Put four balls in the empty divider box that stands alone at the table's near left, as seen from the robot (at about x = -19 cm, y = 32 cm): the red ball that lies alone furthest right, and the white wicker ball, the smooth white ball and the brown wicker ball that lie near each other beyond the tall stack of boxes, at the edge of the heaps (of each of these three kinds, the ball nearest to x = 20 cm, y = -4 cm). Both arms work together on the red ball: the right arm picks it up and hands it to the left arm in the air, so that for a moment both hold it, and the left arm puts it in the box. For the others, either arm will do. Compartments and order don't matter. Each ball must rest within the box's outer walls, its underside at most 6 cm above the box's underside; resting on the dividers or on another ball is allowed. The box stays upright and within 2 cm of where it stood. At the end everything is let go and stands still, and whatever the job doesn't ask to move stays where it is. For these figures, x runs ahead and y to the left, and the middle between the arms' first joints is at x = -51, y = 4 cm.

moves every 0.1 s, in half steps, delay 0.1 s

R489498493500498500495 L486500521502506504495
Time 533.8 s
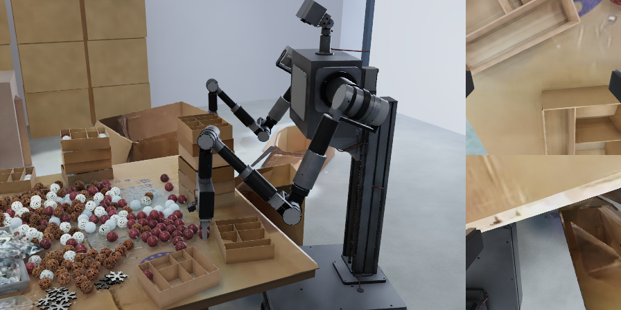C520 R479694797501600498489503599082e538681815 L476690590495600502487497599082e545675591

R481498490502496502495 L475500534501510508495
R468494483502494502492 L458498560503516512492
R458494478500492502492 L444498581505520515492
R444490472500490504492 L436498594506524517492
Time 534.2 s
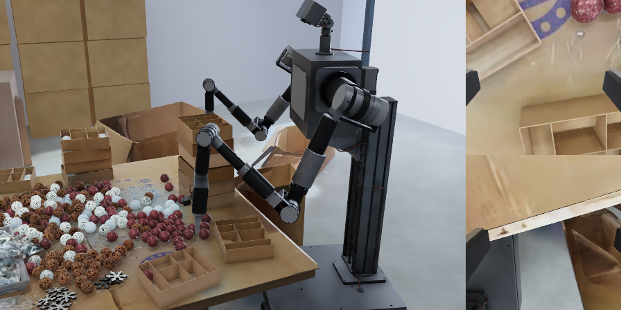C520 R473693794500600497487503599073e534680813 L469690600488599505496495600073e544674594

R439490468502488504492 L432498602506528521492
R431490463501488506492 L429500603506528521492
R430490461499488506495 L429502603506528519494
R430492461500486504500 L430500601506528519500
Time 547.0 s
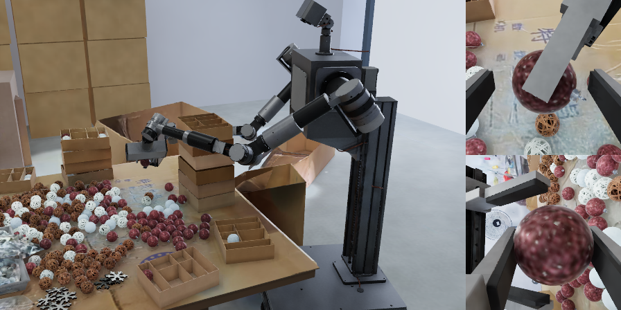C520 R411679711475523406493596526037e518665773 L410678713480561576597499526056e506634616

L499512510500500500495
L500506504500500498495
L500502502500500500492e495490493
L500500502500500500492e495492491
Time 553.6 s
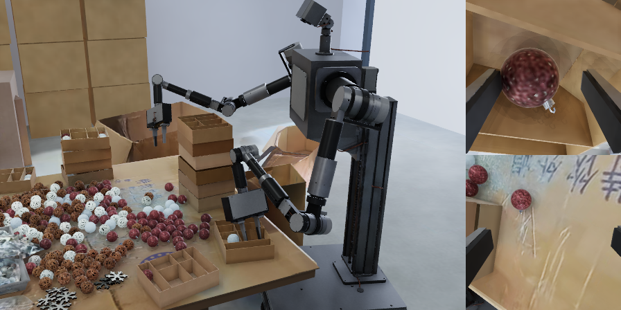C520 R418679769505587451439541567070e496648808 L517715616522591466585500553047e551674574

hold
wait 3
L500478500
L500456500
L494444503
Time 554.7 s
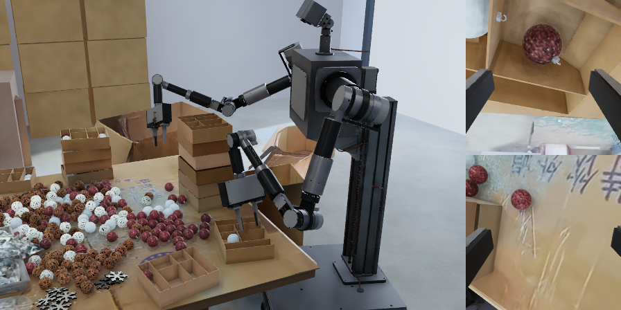C520 R418679769505587451439541567070e496648808 L512700617520593469585499552058e546673580

L386468533529502515500
L380476534529502515500
L378484536528500517500
L380490536526500517500
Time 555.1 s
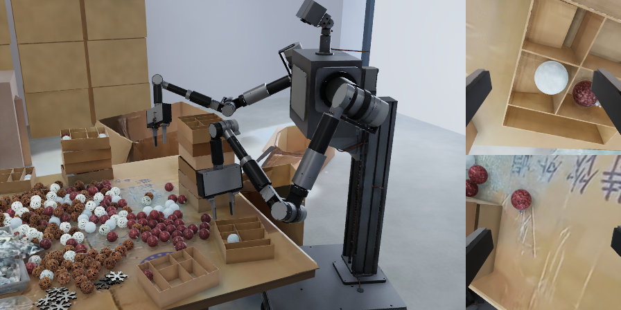C520 R418679769505587451439541567070e496648808 L485694626507600493587498550060e536666580

L380492538527502515500
L383492545529502515500
L385492549528502517500
L390496557529502515500
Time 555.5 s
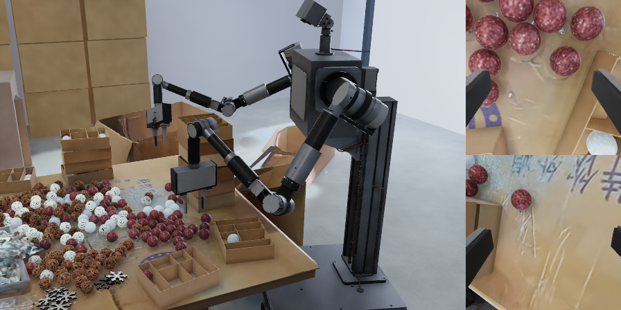C520 R418679769505587451439541567070e496648808 L463693634496599512588498548060e530662582

L395498568529502515500
L405500581527502515500
L413500588527502515500
L422502597529502515500
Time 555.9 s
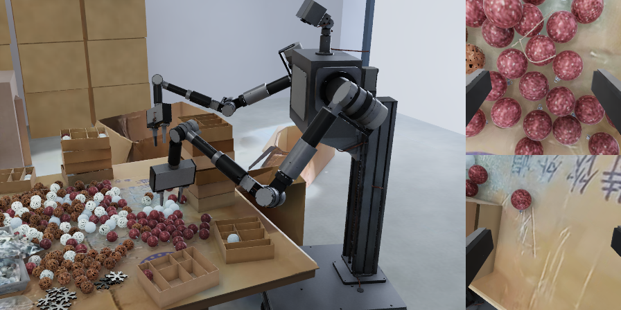C520 R418679769505587451439541567070e496648808 L441693650485593532589498546060e525659589

L429504603529502515500
L439508610529502515500e495506566
L444508613529502515500e498504564
L446508615529504513500
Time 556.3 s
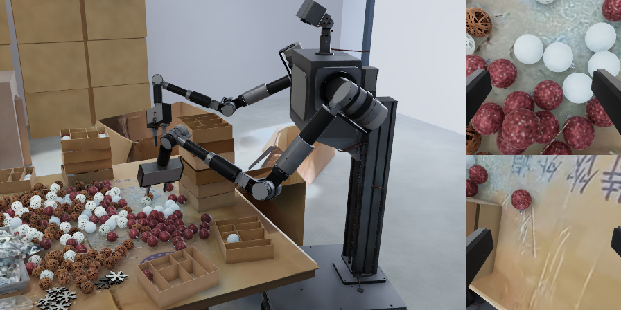C520 R418679769505587451439541567070e496648808 L425693673475582552590500544060e523659601

L446510613529504513500
L455530592517500508500
L467550573508500503500
L481548546e478474516
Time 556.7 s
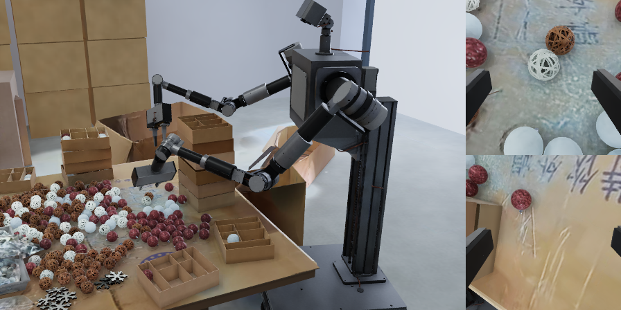C520 R418679769505587451439541567070e496648808 L414701695470570565591500543060e521657613

L491540525e482480498
L496524504
L500506500
hold
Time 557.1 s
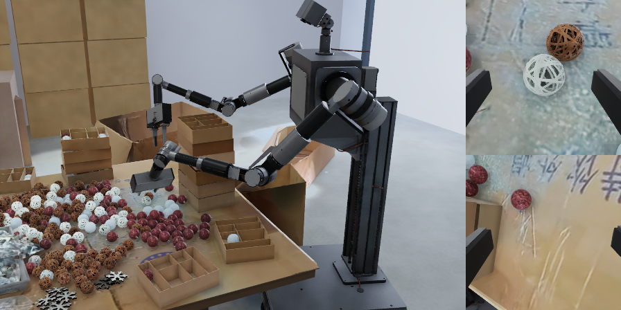C520 R418679769505587451439541567070e496648808 L413706698470570565590499543060e518654615

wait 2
L497516510500500500495
L494530518500500500495
L494536520
L494536520e483476512
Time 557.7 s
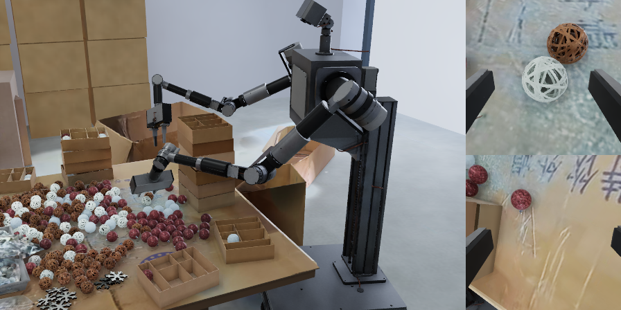C520 R418679769505587451439541567070e496648808 L412711701470569565591499542056e517652617

L494532520e481474508
L495532512
L495526512
L495522512
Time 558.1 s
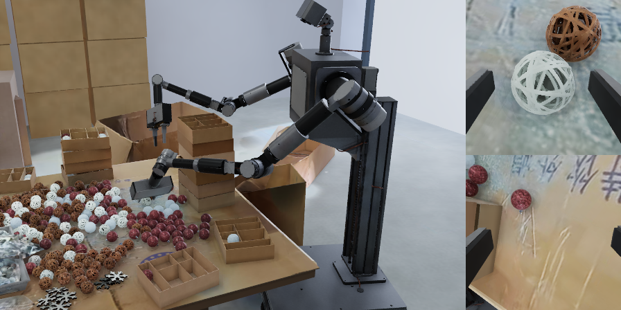C520 R418679769505587451439541567070e496648808 L411717704470569565591499542056e514648620

L495512508500500500495
L498504504500500500495
L500502502500500500492e493490493
L500500500500500500492e493492491
